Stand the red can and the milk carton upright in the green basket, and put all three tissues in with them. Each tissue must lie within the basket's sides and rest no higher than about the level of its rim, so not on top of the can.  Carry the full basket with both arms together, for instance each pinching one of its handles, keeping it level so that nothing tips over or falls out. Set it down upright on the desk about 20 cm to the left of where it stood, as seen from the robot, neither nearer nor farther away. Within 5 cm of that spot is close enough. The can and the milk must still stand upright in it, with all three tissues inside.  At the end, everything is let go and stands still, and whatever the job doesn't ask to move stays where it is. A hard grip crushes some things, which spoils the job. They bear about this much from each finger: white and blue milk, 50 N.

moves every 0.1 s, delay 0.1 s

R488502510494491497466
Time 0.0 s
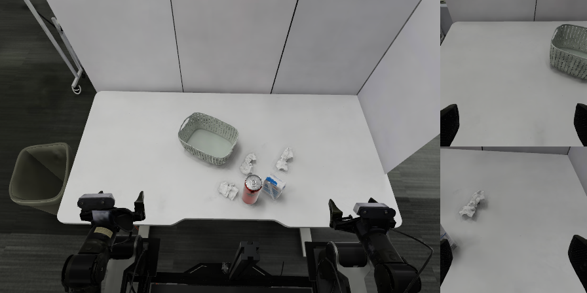C560 R588678310499549587600496504100 L434674315500551586600500500100

R476504520488482495466
R460508532482471492480
R450510539481465492500
R444518540481462492500
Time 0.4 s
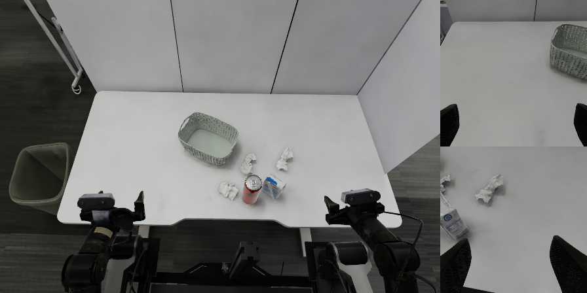C560 R580682316484563576596492527067 L434674315500551586600500500100

R441524539481463493500
R444531533483467494500
R448534527486471495500
R458532520489478496500
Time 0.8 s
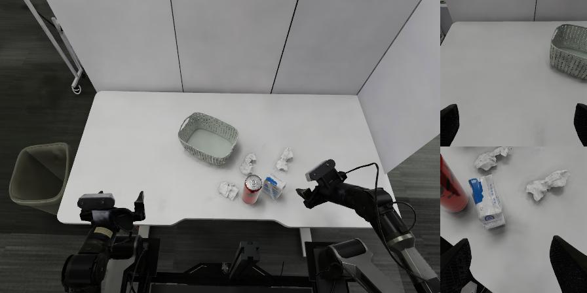C560 R562691328464581546576497564067 L434674315500551586600500500100

R466528515492482497500
R479516510496490498500
R489507506499495499500
R495499505
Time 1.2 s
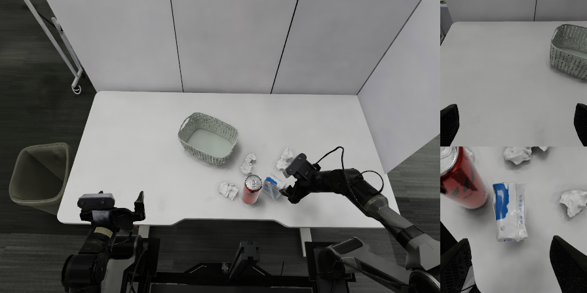C560 R553701331460587530563502578067 L434674315500551586600500500100

R498498504
R498499504
R499499503
R499499503
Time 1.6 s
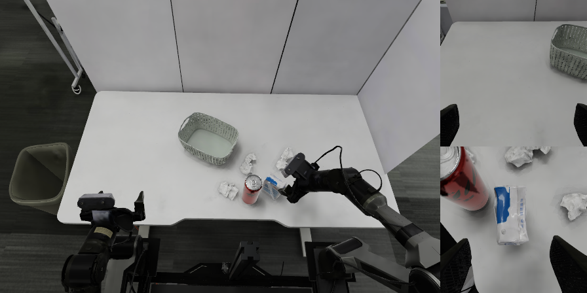C560 R552700332460587530562502578067 L434674315500551586600500500100

R499499502
hold
hold
hold
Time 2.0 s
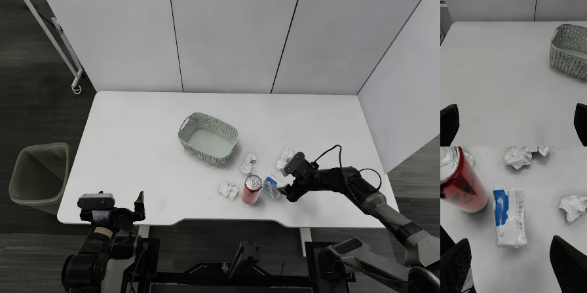C560 R552700333460587530562501578067 L434674315500551586600500500100

hold
R493515506
R487530511
R484537513
R485536511
R489529508
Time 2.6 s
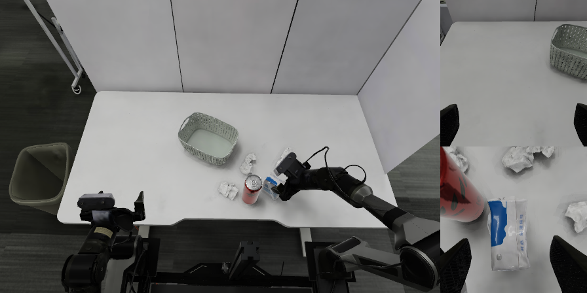C560 R548709336460587530563502578067 L434674315500551586600500500100

R492523506
R496514502
R499508499
R501504497
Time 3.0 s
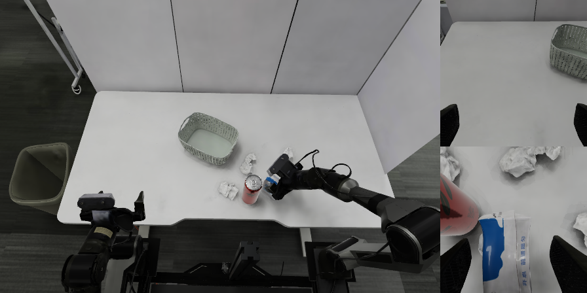C560 R545715339460586531563501578067 L434674315500551586600500500100

R501504496
R502504495
R502503496
R501502497
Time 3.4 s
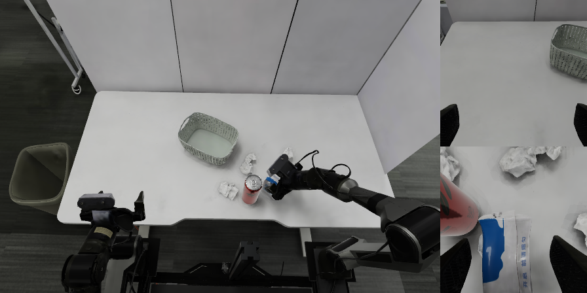C560 R545715339460586531563501578067 L434674315500551586600500500100

R501501498
R501501498
hold
hold
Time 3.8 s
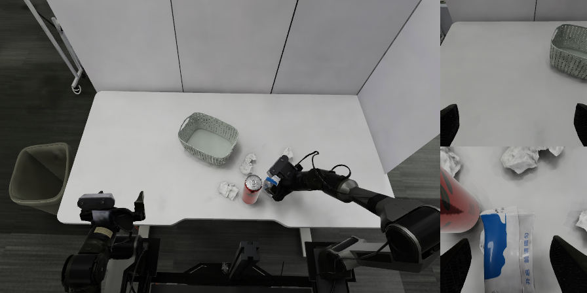C560 R545716338460587530562502578067 L434674315500551586600500500100

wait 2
R500499500500500501493
R500499500500500501493
R499499500500500500486
R500500500500500500486
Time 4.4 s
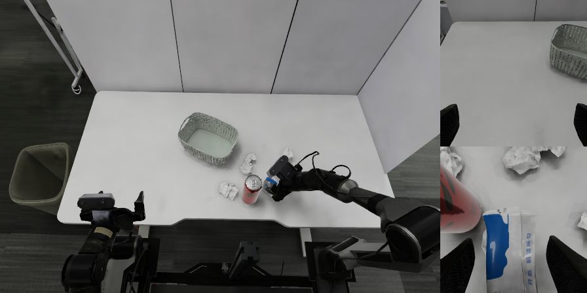C560 R545716338459586530562502579058 L434674315500551586600500500100

R500500500500501500486
R500500500500500500486
R500500500500500500486
R500500500500500500486
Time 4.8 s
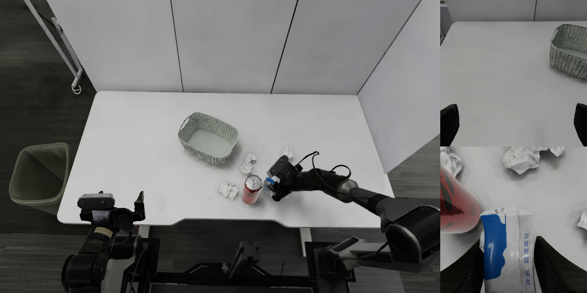C560 R545716338459586530562502578038 L434674315500551586600500500100

R500500500500500500486
R500500500500500500486
R500500500500500500486
R500500500500500500486
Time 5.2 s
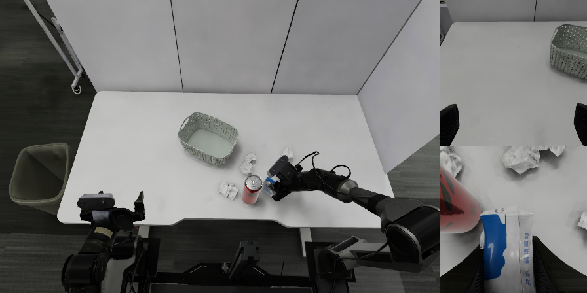C560 R545716338459586530562502578031 L434674315500551586600500500100

R500500500500500500493
R500500500500500500493
R498482501500499501493
R496465501
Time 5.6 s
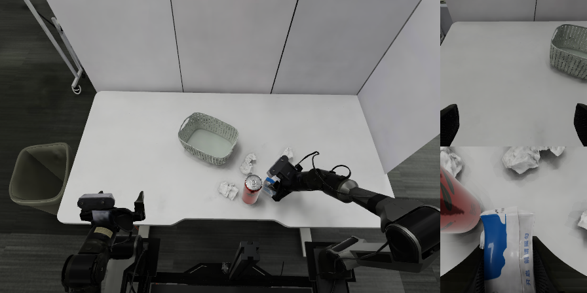C560 R545716338460586530562502578031 L434674315500551586600500500100

R495467503
R497478505
R497488507503501502490
R497491506503500502490
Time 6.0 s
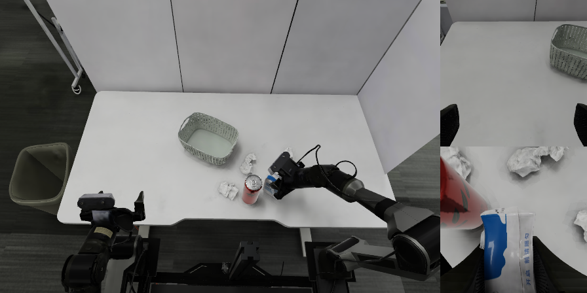C560 R545710337460588527562504579031 L434674315500551586600500500100

R497491506504500502490
R496491506503500502490
R497492506503501502490
R498494505
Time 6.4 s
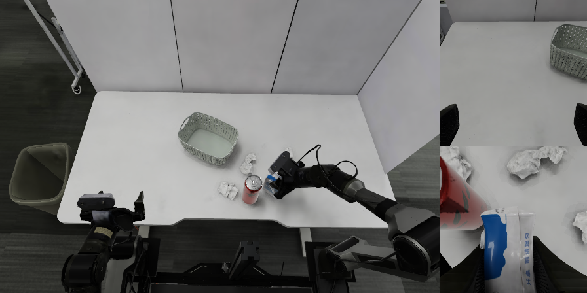C560 R545709338459587528561503579031 L434674315500551586600500500100

R499497503
R499498502
R499499502
R500499502
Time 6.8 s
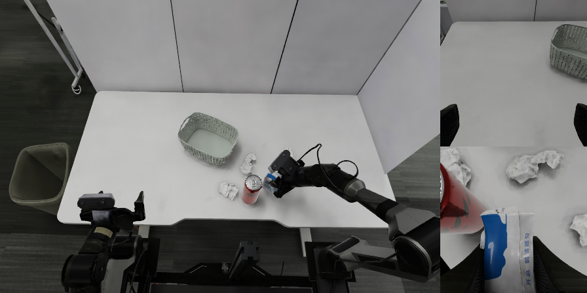C560 R544708338459586529562503579031 L434674315500551586600500500100

hold
R495481506500499500490
R490463511
R480451522501498500490
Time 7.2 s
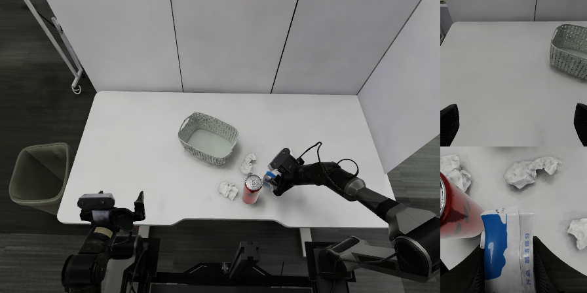C560 R543704340458585530562503579031 L434674315500551586600500500100

R474450529501497499490
R463460536500496499490
R455470540499495499490
R448480541499495499490
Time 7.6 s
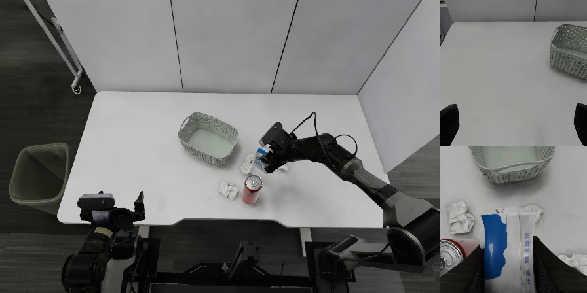C560 R532686352455583532559500581031 L434674315500551586600500500100

R444486541500495499490
R440491539500495499490
R438494537500495500490
R435500533501494500490
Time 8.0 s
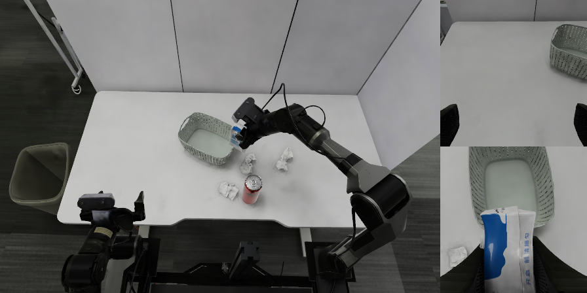C560 R513680368452582531554500584031 L434674315500551586600500500100

R434504530501494500490
R438509522501495500490
R445512516501496500490
R457513509
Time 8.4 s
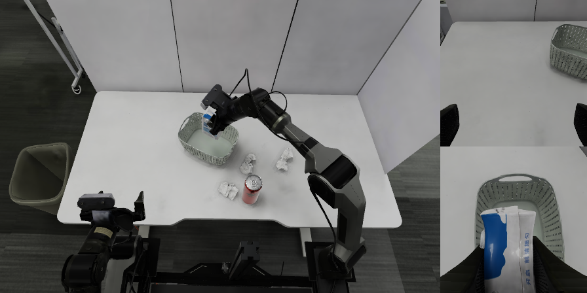C560 R490681378448580529548499588031 L434674315500551586600500500100

R465512506501498499490
R481508503
R493504502
hold
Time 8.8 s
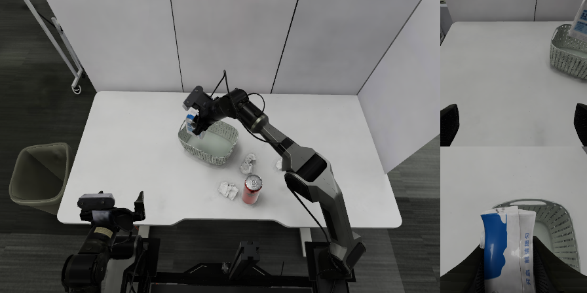C560 R479685380447580528546499589031 L434674315500551586600500500100

R503499502
R503500501
R503500501
R502500501
R502500501
